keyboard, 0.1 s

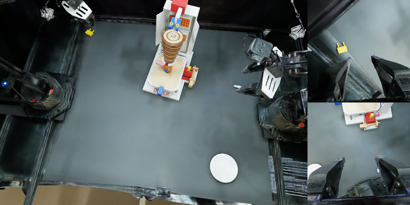R 285 590 313, -48 85 23, 42 -1 91, 66. L -263 701 633, 27 95 13, 74 -12 -66, 43. Camera 802, 1 93 38, 100 -1 0

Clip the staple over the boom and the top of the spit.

L> a6 f1 w2 q2 j1
